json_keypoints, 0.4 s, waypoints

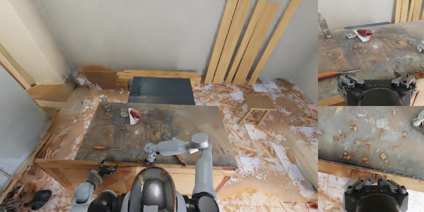R 333 52 44, 0 1 -100, 19 -98 -1, 14. L 307 341 177, 81 -21 -55, -27 -96 -3, 102. Camera -52 -9 1251, 66 0 -75, 3 -100 2
{"right": {"points": [333.1, 50.5, 163.8, 330.0, 68.5, 44.0, 336.3, 34.8, 43.7]}, "left": {"points": [210.3, 366.1, 243.8, 290.5, 282.1, 175.8, 323.5, 399.3, 178.9]}}

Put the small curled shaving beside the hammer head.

{"right": {"points": [333.5, 51.0, 163.8, 331.3, 65.0, 43.9, 335.8, 38.8, 43.7]}}
